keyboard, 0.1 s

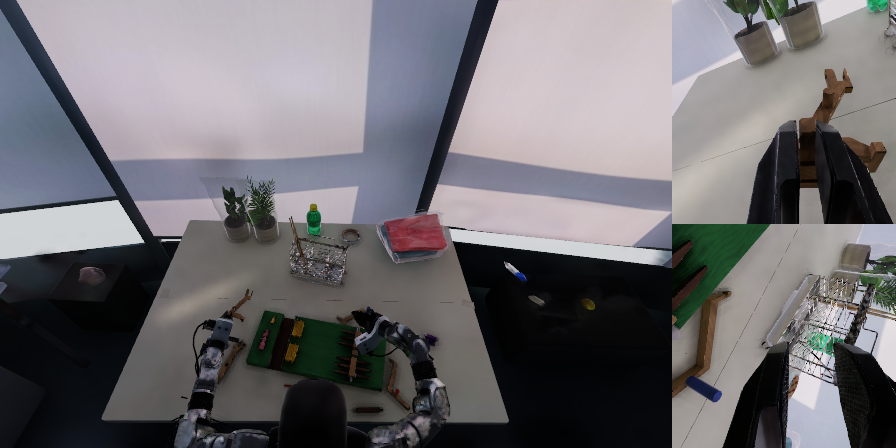R 91 923 477, -69 45 57, -39 -89 23, 24. L -318 961 497, 4 14 99, 94 34 -9, 9. Camera 1073, 2 73 69, 100 -3 0

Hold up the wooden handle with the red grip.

R> a4 r2 s2 i2 q3 l1 L> d12 r5 w3 i2 e2 j3 x9
